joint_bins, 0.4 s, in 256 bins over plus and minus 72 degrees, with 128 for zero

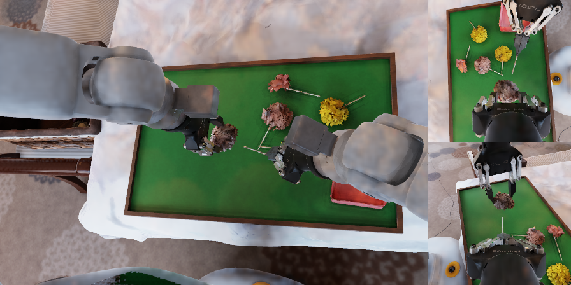R joints -116 -43 57 124 78 -6 -11, 349 -39 208, 12 63 -76, 98 -18 0, 1. L joints 111 65 -71 -120 -95 40 9, 364 57 219, 9 -14 -99, -99 -11 -7, 46. Camera 177 -186 914, 23 34 -91, 23 -93 -28

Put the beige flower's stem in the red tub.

130 131 125 128 125 129 126 0 128 128 128 128 128 128 128 6
